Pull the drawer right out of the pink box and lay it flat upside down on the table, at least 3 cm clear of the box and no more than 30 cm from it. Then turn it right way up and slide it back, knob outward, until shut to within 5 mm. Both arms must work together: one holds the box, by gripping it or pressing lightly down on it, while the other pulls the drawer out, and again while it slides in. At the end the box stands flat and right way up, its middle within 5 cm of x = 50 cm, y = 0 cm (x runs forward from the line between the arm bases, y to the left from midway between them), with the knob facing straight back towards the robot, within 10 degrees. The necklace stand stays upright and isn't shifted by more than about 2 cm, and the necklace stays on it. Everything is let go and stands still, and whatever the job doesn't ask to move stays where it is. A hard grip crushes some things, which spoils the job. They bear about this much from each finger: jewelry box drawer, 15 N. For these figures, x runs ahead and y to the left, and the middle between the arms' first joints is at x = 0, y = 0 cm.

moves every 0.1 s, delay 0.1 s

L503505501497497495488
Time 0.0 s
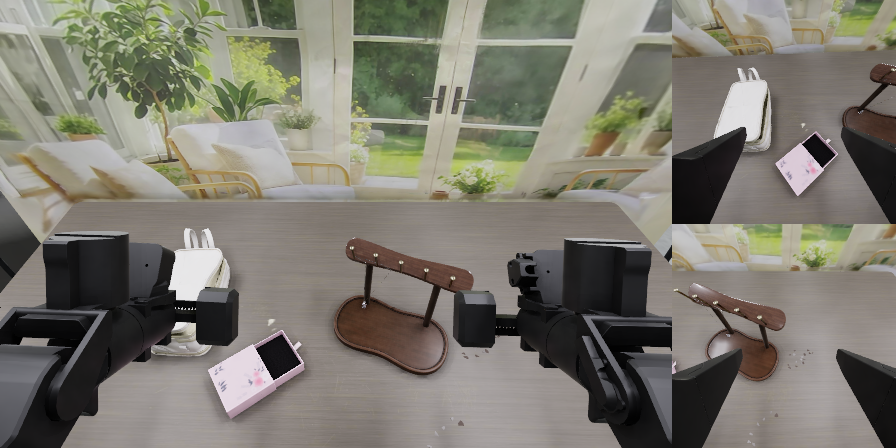C543 R559605323505565576600498496087 L448604325504564577600500494087

L506510503495493490489
L512520506489485481489
L517528509485479475492
L520533510482473472485
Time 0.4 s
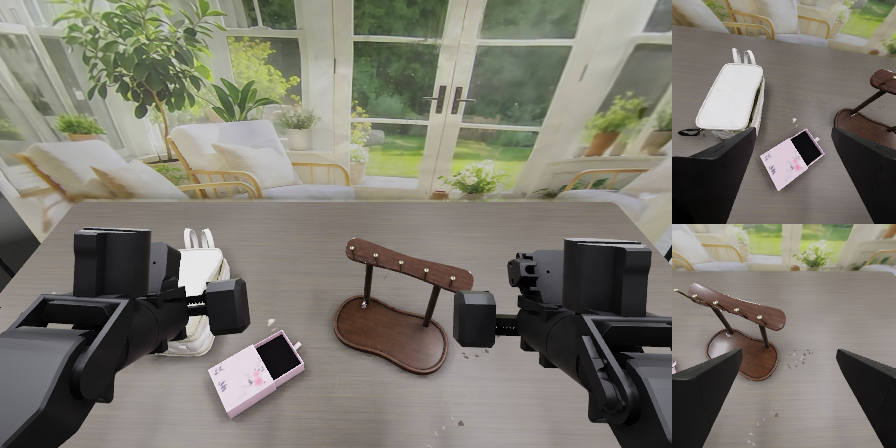C543 R559605323505565576600498496087 L452610326506571570598482509064

L522536510480470471495
L523536510480467473483
L522537511479465476500
L522536511480463479483
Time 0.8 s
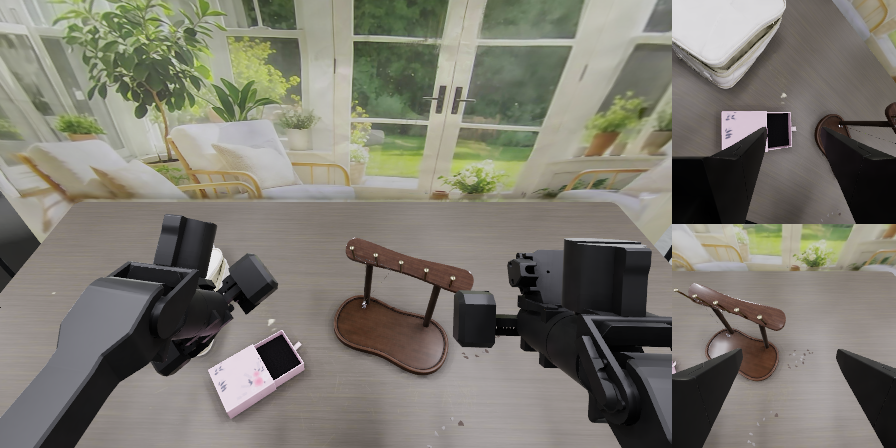C543 R559605323505565576600498496087 L462626331509587548567459562035

L522536511480462482500
L522536511480460485492
L522536511480459488505
L522536510481458491500
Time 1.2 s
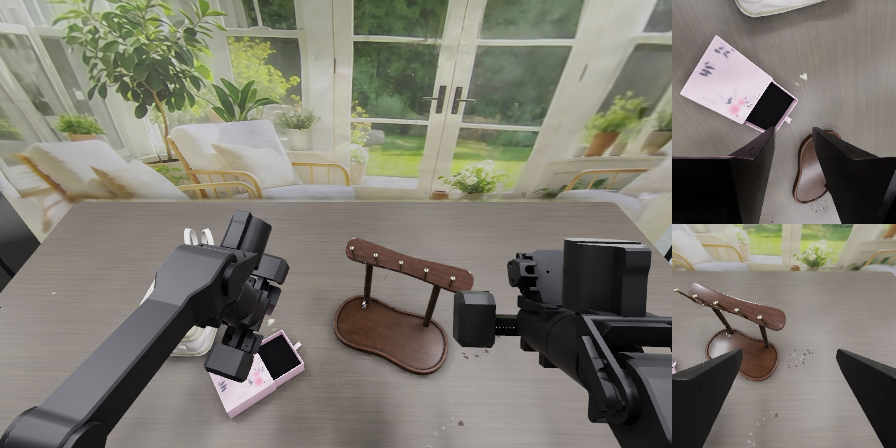C543 R559605323505565576600498496087 L470639334508596529522470593031

L522536511481457494500
L521534510483459497500
L520532510484460500500
L514524507489471501500
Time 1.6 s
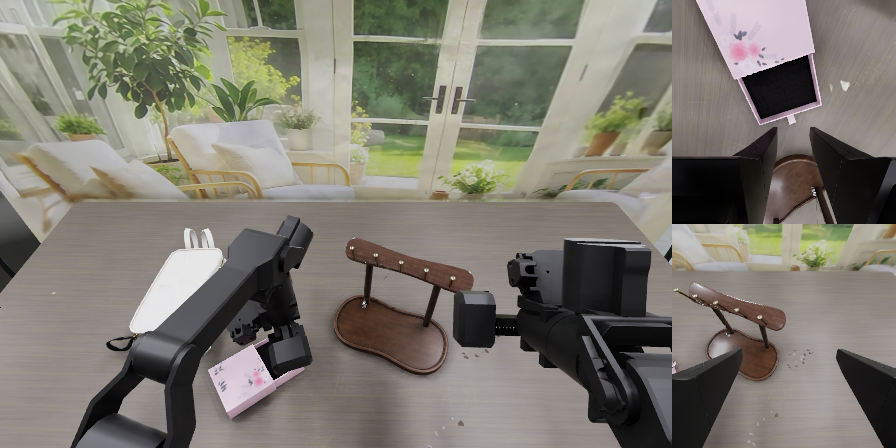C543 R559605323505565576600498496087 L478654338503600507464495593029

L509516504492481501500
L504507502497492500500
L502501501499497500500
hold
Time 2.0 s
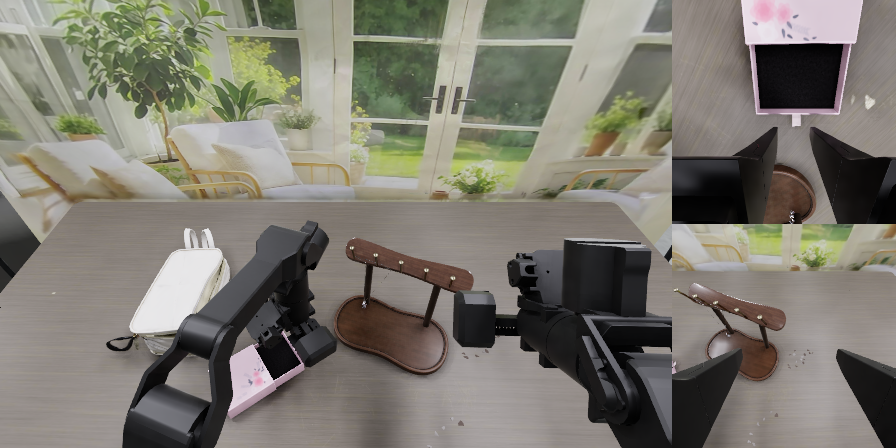C543 R559605323505565576600498496087 L481660340500600497443502582029

hold
hold
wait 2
L499504501
L499507502501500500500
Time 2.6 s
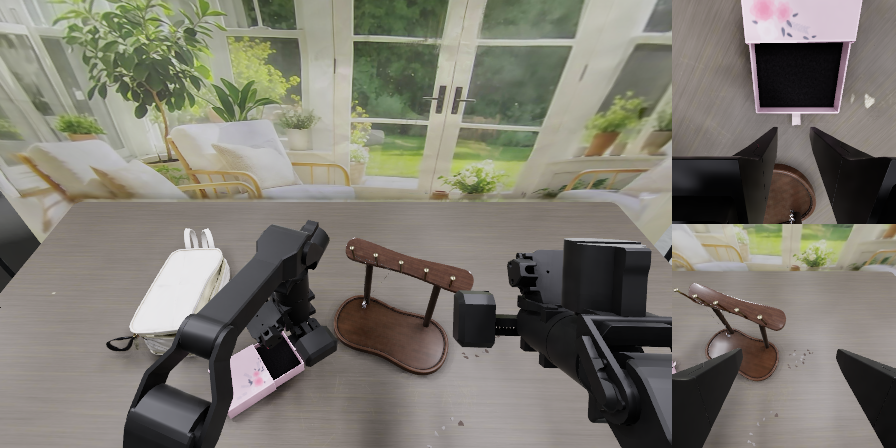C543 R559605323505565576600498496087 L481659340500600497443502582029

L500514503502499500496
L500518503502499500500
L500517502502500500494
L500516501
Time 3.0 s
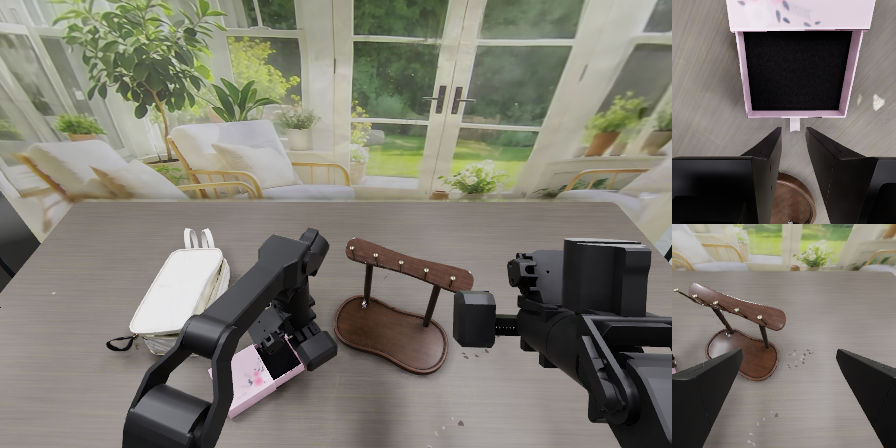C543 R559605323505565576600498496087 L482665341501600500443501582023

L500511500
L500507500
L500504500500500500487
L500501500500500500487
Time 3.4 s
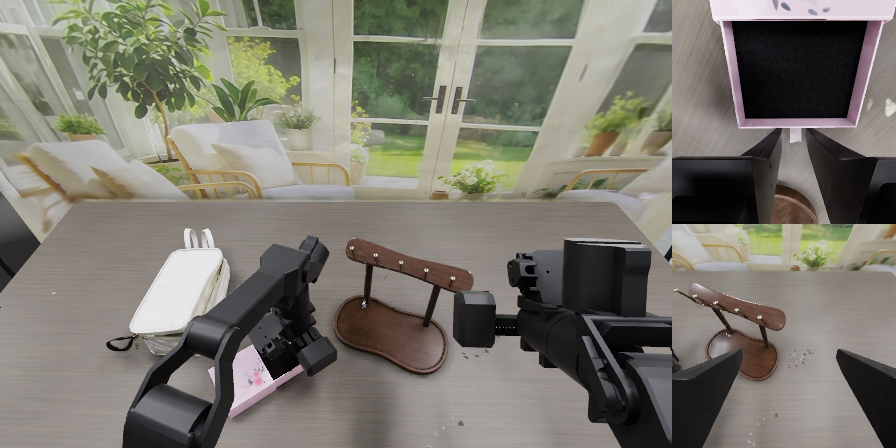C543 R559605323505565576600498496087 L481669341501600500443500582017

hold
hold
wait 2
L501500497500503500500
L503500495500506500500
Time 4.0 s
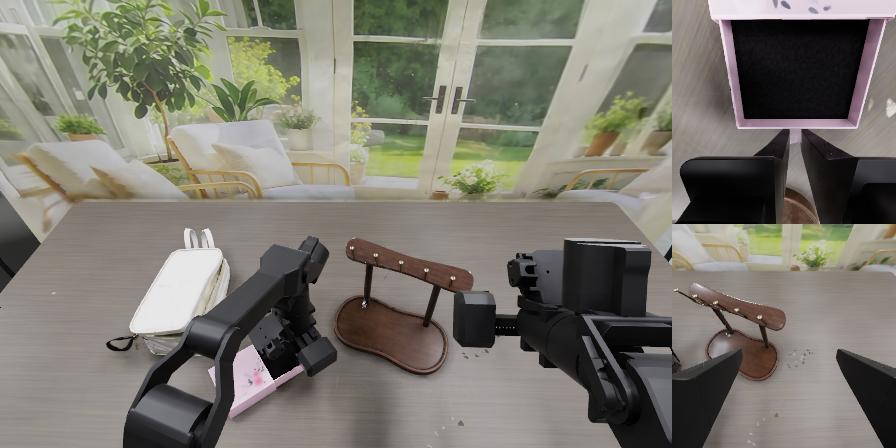C543 R559605323505565576600498496087 L481669341501600500443500582008

L506500489500514500500
L509500485500519500500
L509501480500523501500
L508500478501525501500
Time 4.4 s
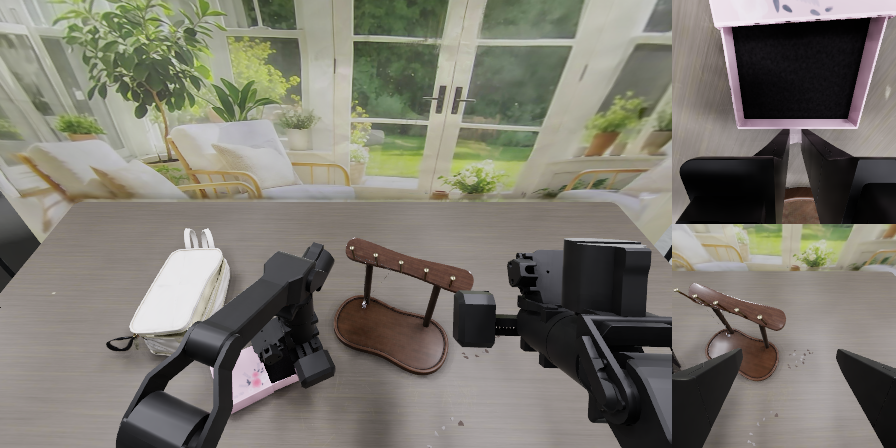C543 R559605323505565576600498496087 L484669335501600500465500594008

L506500477500525501500
L504500477500525501500
L502500476500525501500
L500500476501526500500
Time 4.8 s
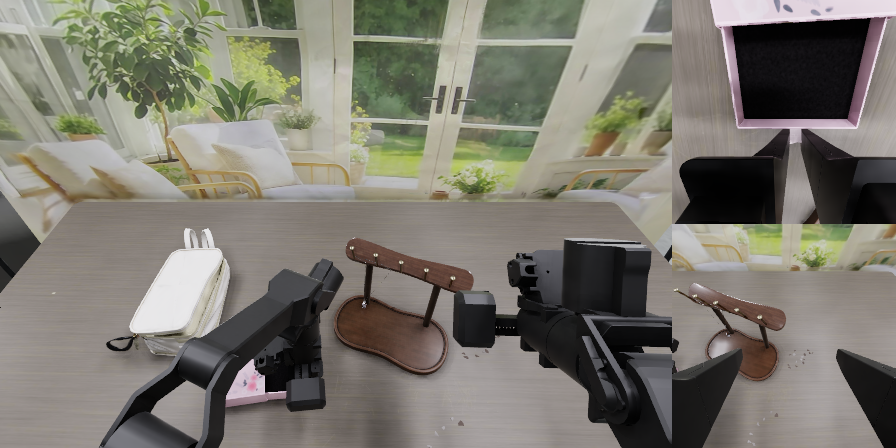C543 R559605323505565576600498496087 L486669326500600500495500600009

L498500478500524500500
L497501479500523501500
R494505499499497499489 L497500486501516501500
R488509499498493499489 L498500490501511500500
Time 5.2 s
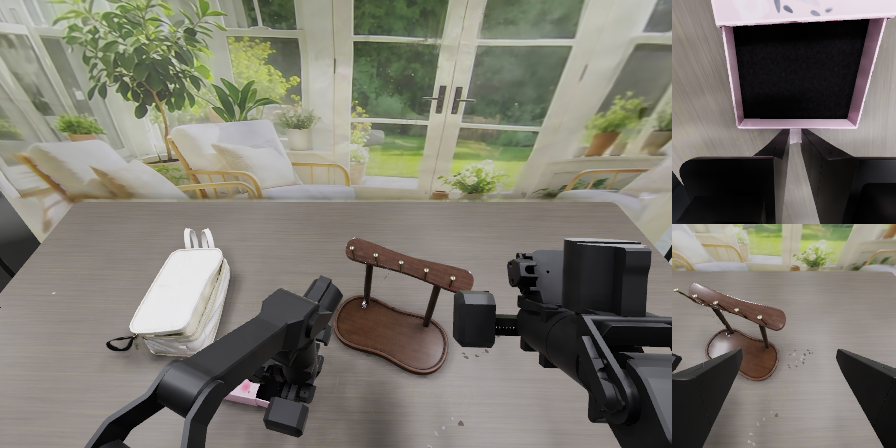C543 R559606323504565576600498496076 L485669317500600500530500595009

R475520497496486498489 L499499496500505500521
R464528496494481497490 L499500498500501500521
R456535495493477496487 L500499501500500500512
R454536495493476496493
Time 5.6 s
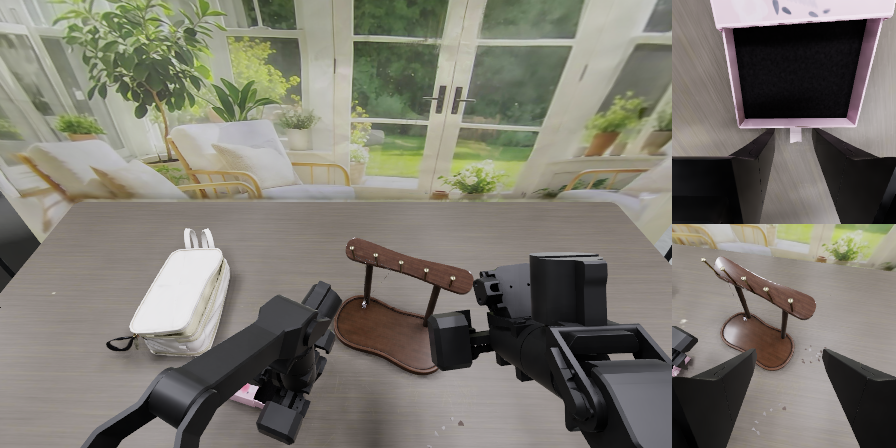C543 R548614322492570571599495516059 L485669316500600501534499594031

R453536494493475497485 L501495500
R453536494494474497494 L500491500
R453536494495474497485 L496483500501498498494
R454537494495475497495 L493477501502497497494
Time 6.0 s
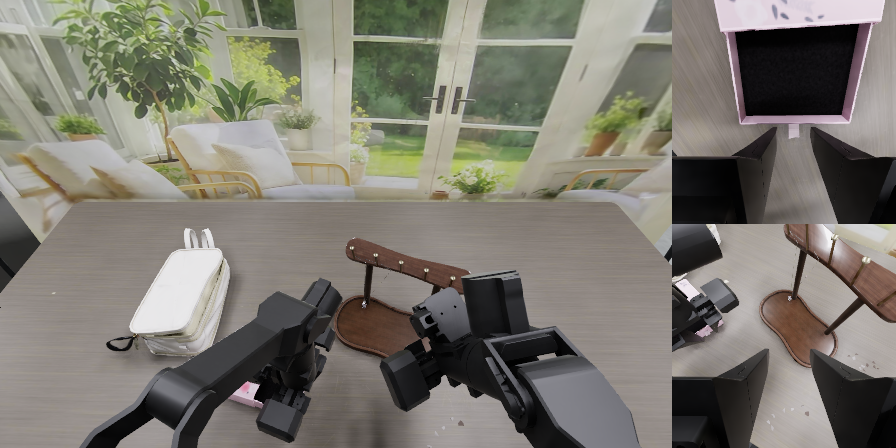C543 R530628319472576558587494550037 L484666316500600501534499594028

R454536494495475497493 L479476506506490491489
R454536494495476498500 L467479509509485486494
R454536494495476498500 L453485512513480482490
R454536493495476499500 L448486514516479480500
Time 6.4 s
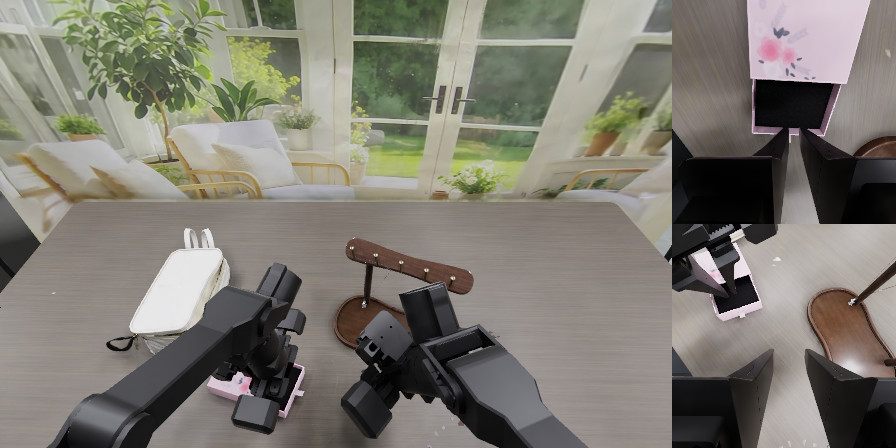C543 R509644317455581538562497579031 L472657320516598514514483598013

R457534494496478499500 L448487514518480481500
R459531494497479500500 L451488513519482484506
R470523496498485499500 L464492510514487489500
R480515497498490500500 L475494507509491493500
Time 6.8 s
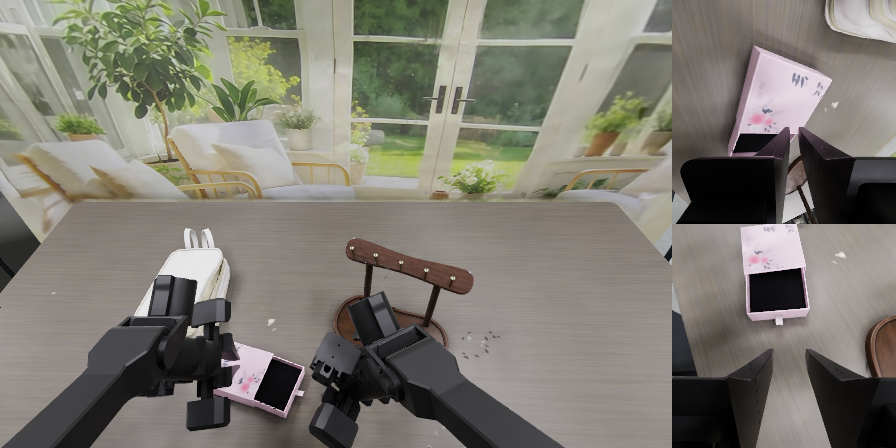C543 R495655315448583522539501592029 L455652325529587540485463592008

R492506500499496500500 L490496503504497497500
R497503500 L497499500
hold
hold
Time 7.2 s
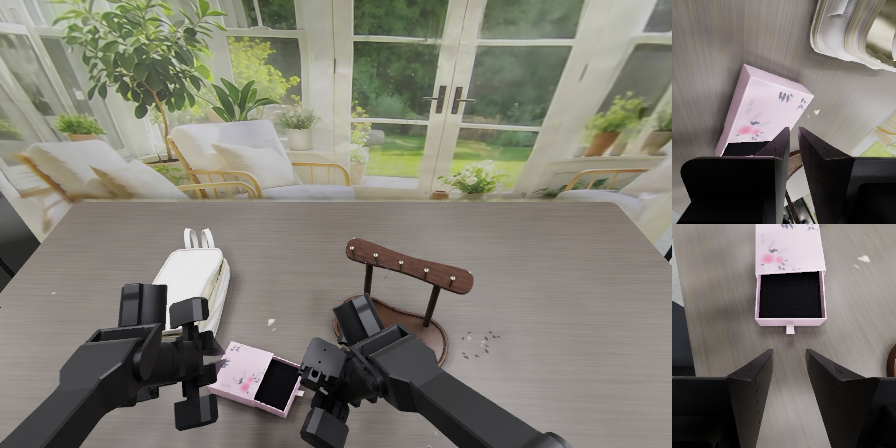C543 R491658315447583517534502594029 L450651326531583546478459588008

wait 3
R496503501501499501500 L500506500501499500500
R494507503 L500512499501497500500
R488514505502500501500 L500519498500496500500
R484518507503500502500 L500523499500495500500
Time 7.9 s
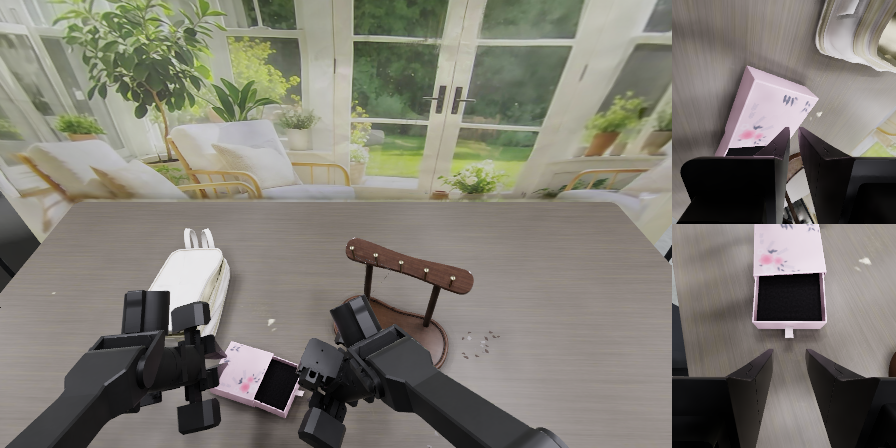C543 R489660316446582518533501594029 L450654326530583548477458588008

R485518506502500501493 L500520500500497500500
R488517505500500501493 L500515499
R492511503 L499508500
R495507502 L500505500
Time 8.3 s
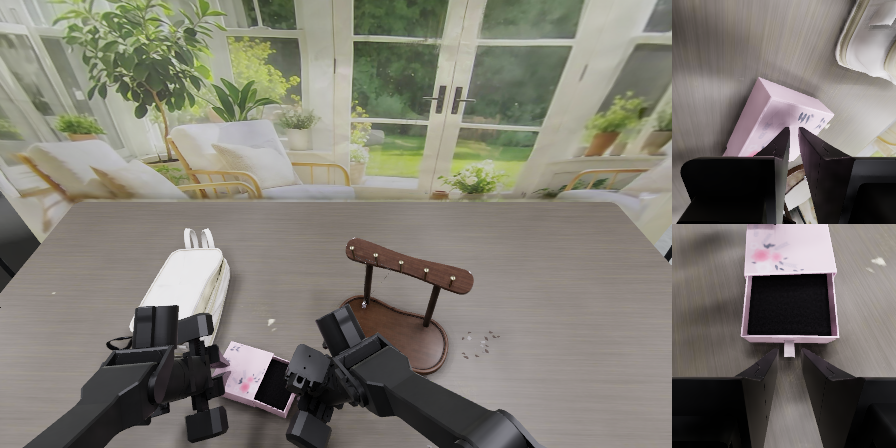C543 R484667318445581520533500594022 L450661326528582549473458587008

R497503501500500500486 L500503499
R499502501500500500488 L499502498
L500502498
hold
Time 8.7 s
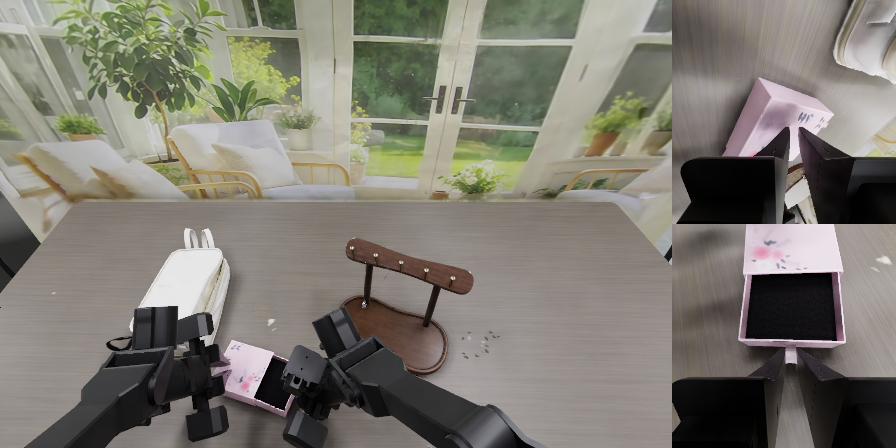C543 R483668318445581520533500594009 L450661326529582550473457586008

L500503498
L500502499
L500502499
L499503499
L500502499
L500502499
L500502499
L500502499
R503500499 L500502499
R506499498500500499500 L501502499
R513498495500499498500 L500502499
R518497494500499498500 L500502499
